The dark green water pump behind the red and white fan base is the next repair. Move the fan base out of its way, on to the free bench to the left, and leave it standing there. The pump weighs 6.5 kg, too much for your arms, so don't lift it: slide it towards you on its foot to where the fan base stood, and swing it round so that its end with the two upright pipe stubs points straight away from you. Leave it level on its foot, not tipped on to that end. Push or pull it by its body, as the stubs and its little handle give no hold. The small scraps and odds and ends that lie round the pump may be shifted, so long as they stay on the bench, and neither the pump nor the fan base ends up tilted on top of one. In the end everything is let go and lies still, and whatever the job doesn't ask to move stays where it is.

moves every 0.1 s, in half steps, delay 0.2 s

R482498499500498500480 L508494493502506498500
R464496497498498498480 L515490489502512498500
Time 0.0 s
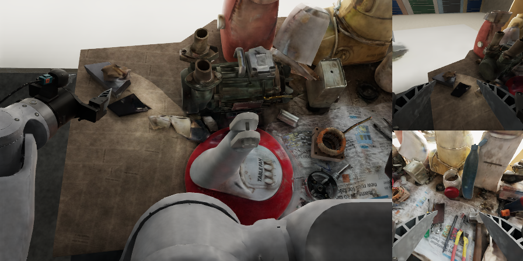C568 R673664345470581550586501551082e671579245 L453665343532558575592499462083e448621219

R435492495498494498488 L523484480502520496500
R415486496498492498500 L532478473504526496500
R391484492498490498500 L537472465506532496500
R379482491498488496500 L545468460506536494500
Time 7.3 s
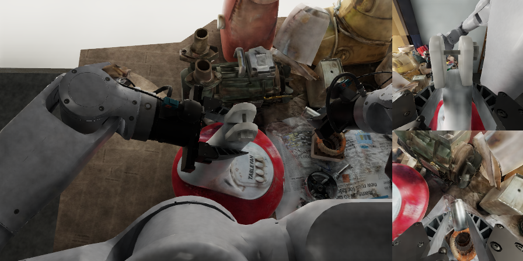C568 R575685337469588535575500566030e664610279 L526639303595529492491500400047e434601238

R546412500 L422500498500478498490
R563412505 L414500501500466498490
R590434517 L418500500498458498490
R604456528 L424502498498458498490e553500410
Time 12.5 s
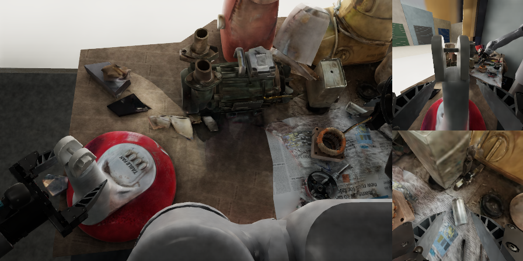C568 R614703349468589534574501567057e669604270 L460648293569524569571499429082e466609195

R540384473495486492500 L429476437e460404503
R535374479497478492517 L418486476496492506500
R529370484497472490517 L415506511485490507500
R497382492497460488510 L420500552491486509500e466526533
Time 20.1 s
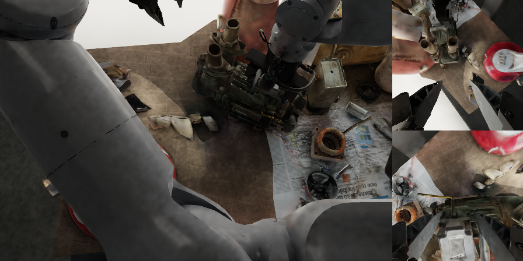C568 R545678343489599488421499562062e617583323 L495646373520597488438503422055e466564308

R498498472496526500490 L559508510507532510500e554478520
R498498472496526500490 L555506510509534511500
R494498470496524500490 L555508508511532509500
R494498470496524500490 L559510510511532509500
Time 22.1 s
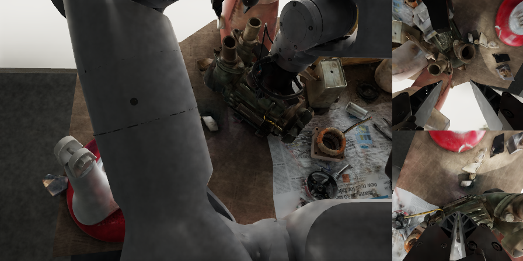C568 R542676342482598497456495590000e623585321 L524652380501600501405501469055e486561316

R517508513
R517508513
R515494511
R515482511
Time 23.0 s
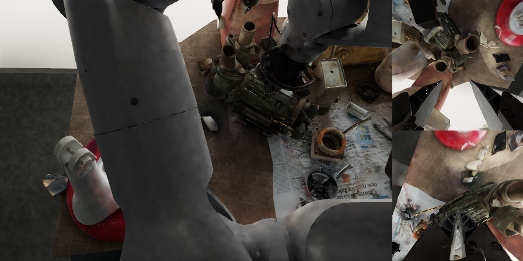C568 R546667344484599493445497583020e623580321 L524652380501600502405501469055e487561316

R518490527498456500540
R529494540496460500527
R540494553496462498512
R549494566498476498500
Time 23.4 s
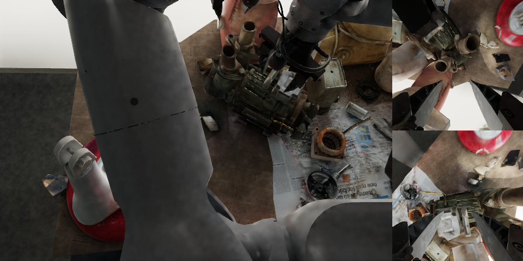C568 R550665349487598486423499564069e621578321 L524652380501600502405501469055e487561316

R549496568500490500500
R552508570
R551520566
R531540540e481514508
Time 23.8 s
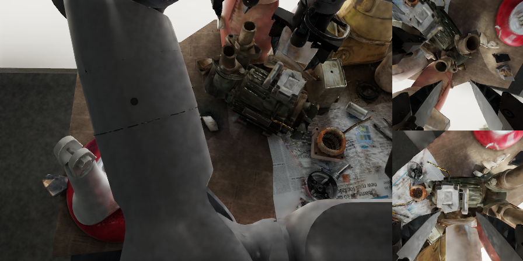C568 R560665362489598484416499554070e620579322 L524652380501600502405501469055e487561316

R511552515e479514508
R500544500
R498532498
R498516498
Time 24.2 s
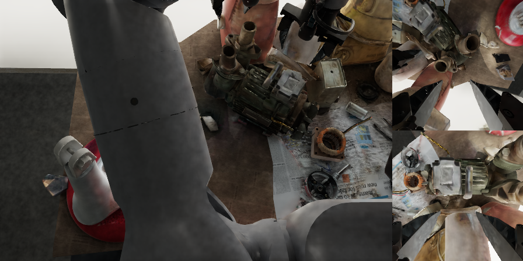C568 R564673368489598485417499555070e618582322 L524652380501600502405501469055e487561316

R500506498
hold
hold
R487500491498498500500
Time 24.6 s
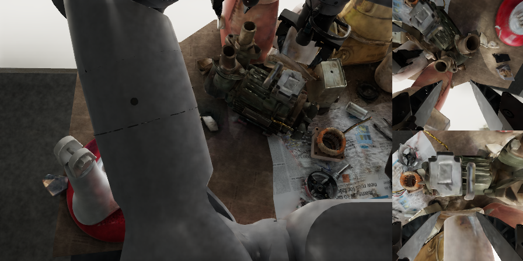C568 R564675367489598484417500555070e617584323 L524652380501600502405501469055e487561316

R475500482496494500500
R472500474496496500500
R476500474
R486498477500504502500
R492496481500508502500
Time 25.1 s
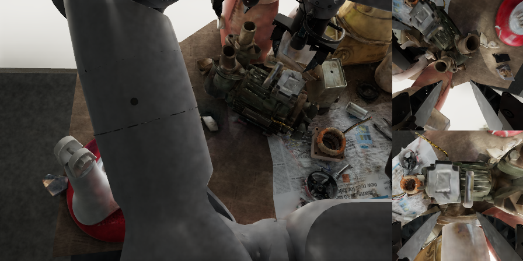C568 R560676363490598482416501554070e616583323 L524652380501600502405501469055e487561316

R501496482500512500500
R500496478498514500500
R502498472498514502500
R502498474498514502500
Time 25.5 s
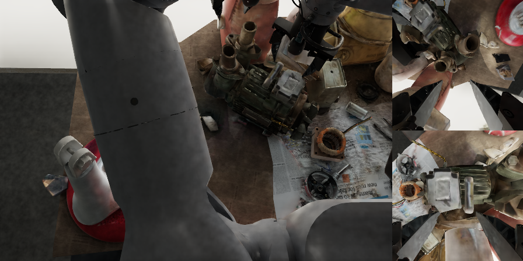C568 R560675361489598485421501561070e619582322 L524652380501600502405501469055e487561316

R500498476496512502500
R498500478496510502500
R503502490500506500500
R508504499504500496500
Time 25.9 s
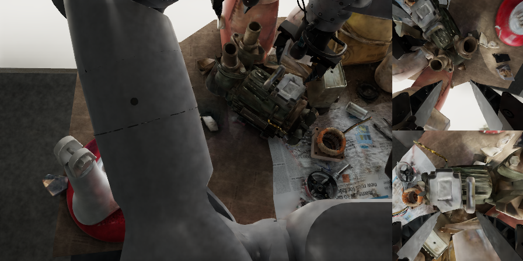C568 R562675358487598486427500569070e623581321 L524652380501600502405501469055e487561316

R508522501
R504534504504500496500
R502550500
R500556498
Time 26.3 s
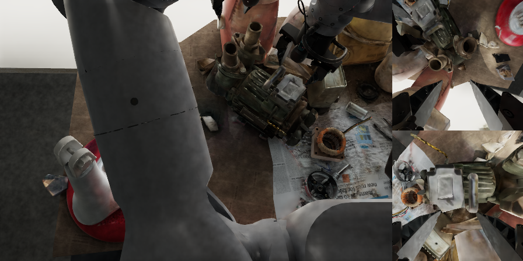C568 R563679359489599488427500569070e623582321 L524652380501600502405501469055e487561316

R500550496498500502500
R498540496496500502500
R498528496496500502500
R496520496496500504500
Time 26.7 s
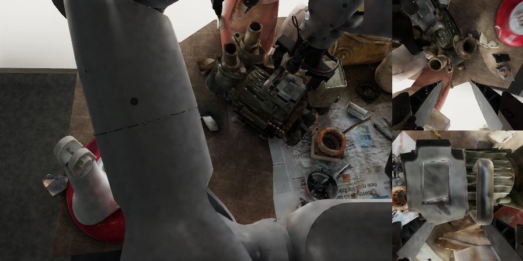C568 R563688358489599488428500569070e621587322 L524652380501600502405501469055e487561316

R498510498
hold
hold
hold
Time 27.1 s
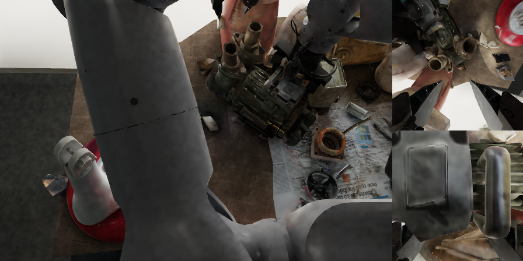C568 R563691358487598486427500569070e621589322 L524652380501600502405501469055e487561316

R492500497498500502500
R487502493
R483502493496500502500
R479502494494498504500
R477500490
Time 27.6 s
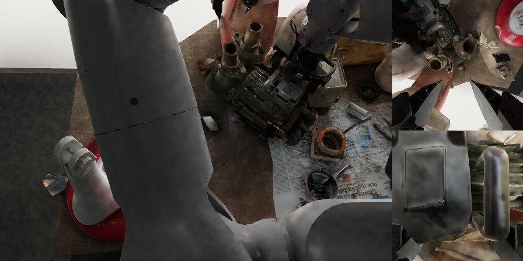C568 R562691358487598485428501569070e620590322 L524652380501600502405501469055e487561316

R477500484
R477498484
R475498482
R475498484
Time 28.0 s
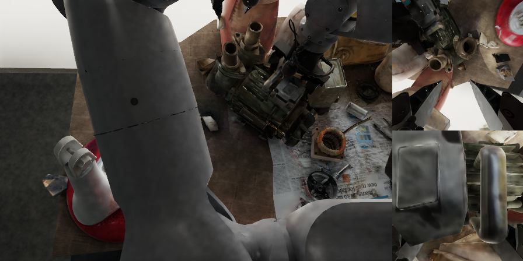C568 R561692357486598484428501569071e620590322 L524652380501600502405501469055e487561316

R475498484
R475496484
R475496484
R475496484
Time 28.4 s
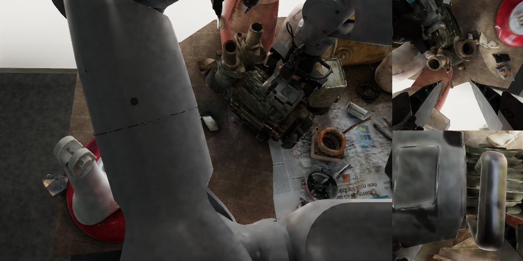C568 R560692356486598484428501569071e619590322 L524652380501600502405501469055e487561316

R477496488
R477496490
R477496488
R475496484
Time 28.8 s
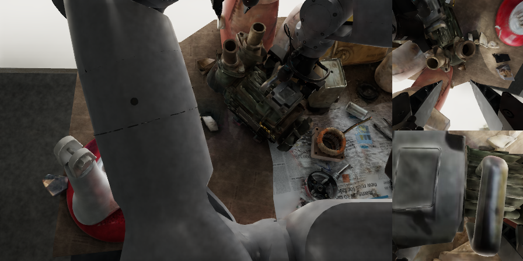C568 R559692355486598484428501569071e619590322 L524652380501600502405501469055e487561316

R475496486
R473496484
R470496480
R468496478
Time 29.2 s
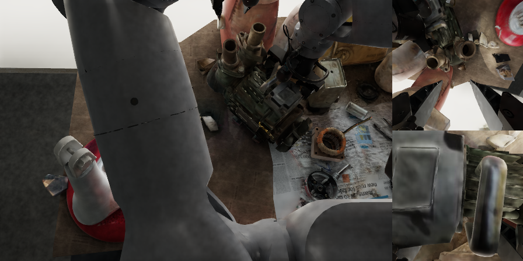C568 R559692355487598484429501570071e619590322 L524652380501600502405501469055e487561316

R470496480498496504500
R472496480498496504500
R473496482498494504500
R475496482496494506500
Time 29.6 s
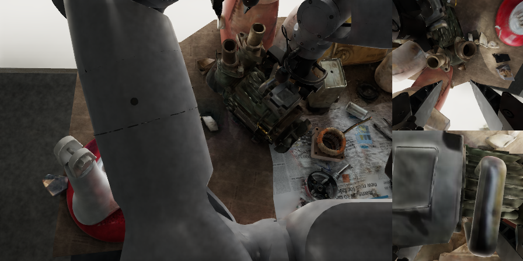C568 R558692354487598485429501571071e619590323 L524652380501600502405501469055e487561316

R475496482496494506500
R475496482496494506500
R477496482496496504500
R477496482496496504500
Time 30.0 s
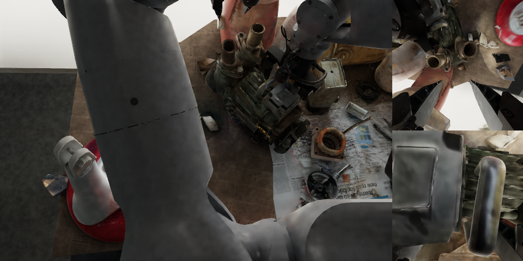C568 R558692354487598485429501570070e619590323 L524652380501600502405501469055e487561316

R477496482496496504500
R477496482496496504500
R477496482496496504500
R477496482496496504500
R477496482496496504500
R477496482496496504500
R474496478496496504500 L500500500500500500516
R470496476496496504500 L500500500500500500516
R466496471496498504500 L500500500500500500509
R463496467496498506500
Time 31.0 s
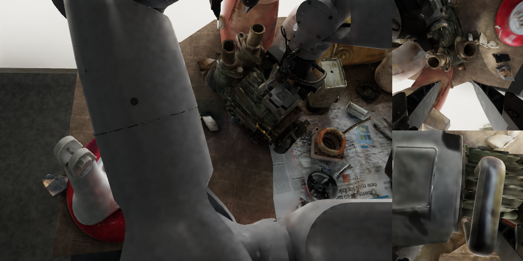C568 R558692354487598485429501571070e619590323 L524652380501600502405501469070e487561316

R461496463496498506500
R461496461496498506500
R461496459494500506500
R463498457494502506500
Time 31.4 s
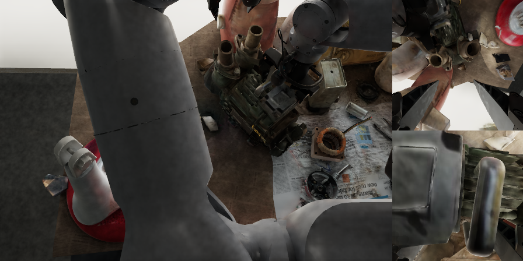C568 R555692352487598487431501573070e619590323 L524652380501600502405501469070e487561316

R463498457494504504500
R465498457494506504500
R465498457494508506500
R467496456496510506500
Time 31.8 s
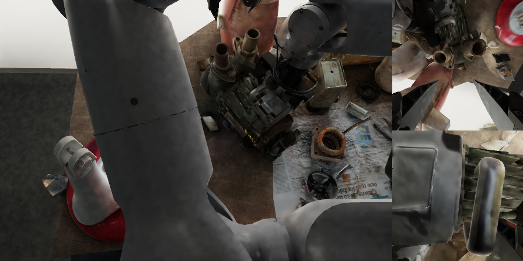C568 R552692349486598488437501577070e619590322 L524652380501600502405501469070e487561316

R469498458496512506500 L502502500500502500484
R471498458494514504500 L504504498498506500484
R473498460494518504500 L510508497498512500491
R473496464496520504500 L512510497500516502500
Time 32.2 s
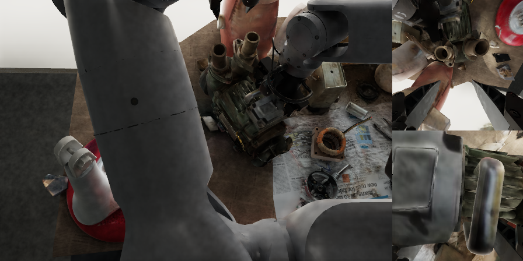C568 R550692344484598490447500585071e621591322 L525652380501600501404501471056e487561316

R477496468496518504500 L516510497500518500500
R480496471498516504500 L518512495498518500500
R482496475498514504500 L514510495498514500500
R482496477498512504500 L512508497500514500500
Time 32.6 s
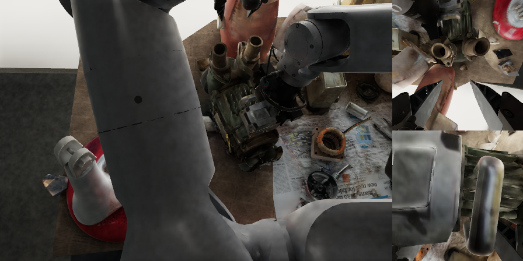C568 R548692340482598492460500592071e624593321 L527654379500600501401500483055e488562317

R484496479496512504500 L512508499500514500500
R487496481496510504500 L514508495498512500500
R487496483498510502500 L512508497498510498500
R487496485498508502500 L508506499500510498500
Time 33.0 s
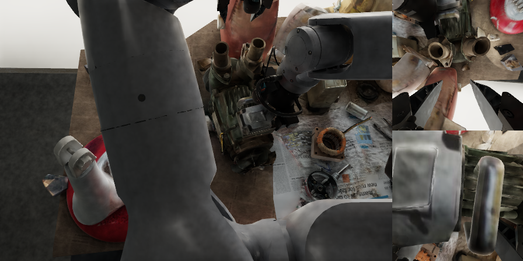C568 R546692338480598493470500595071e626595320 L529656379499600500400499492055e489563317

R487496487498508504500 L508506497500510500500
R489496489500508502500 L510506495498510500500
R487496489500508502500 L510508495498510500500
R487496489498506502500 L508506497500508500500
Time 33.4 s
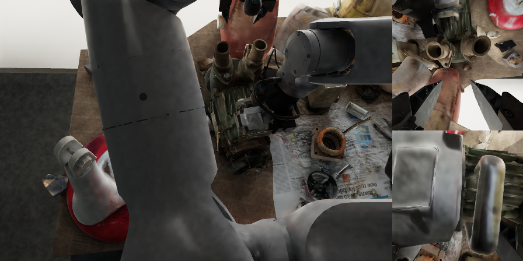C568 R546692337480598495477500597071e627596320 L530657378500600500400500499055e490564318

R487496489498508504500e498494502 L508506497500508500500
R487496491500508504500e498492502 L510506497500510500500
R489494493502506500500 L512508497498512500500
R492494495 L508504497498506498500
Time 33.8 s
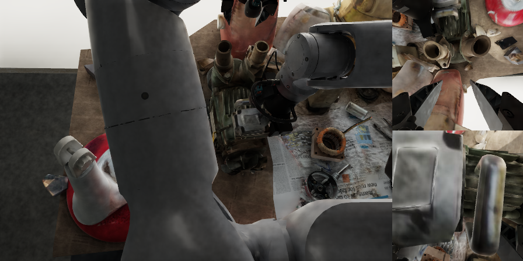C568 R545692335478598496484501599071e627597319 L532658378499600501400499505055e491565318

R487496493500502502500 L506504498500504498500
R485496491500504504500 L506504498500506500500
R487496493e494490502 L504502498
R492496495e492484505
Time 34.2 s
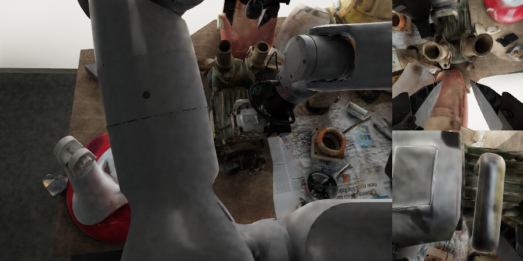C568 R544692335479598497487500599071e627597319 L533659378499600500401499510055e491565319

R494494498
R494496498
R494496498
R494496498
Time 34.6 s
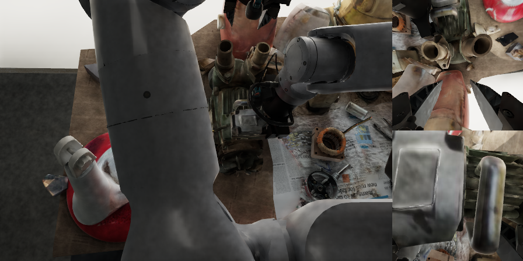C568 R544692334478598497488500599071e627595320 L533659378499600500401499511055e491566319

R494496498
R494496498
R494496498
R494496498
R494496498
R494496498
R494496498
R502484498
R510472499
R518448501
R524430500e523436490
R518410501502502500512e521420488
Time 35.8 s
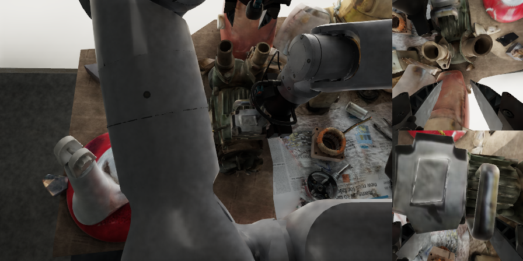C568 R545687333478597496487501599071e629591319 L533659378499600500401499511055e491566319

R516398505504500498512
R486404497502504498507 L488510497500496500500
R455412493504506498500 L477518494500492500500
R423448484504506496500e432470523 L479532492500494500500
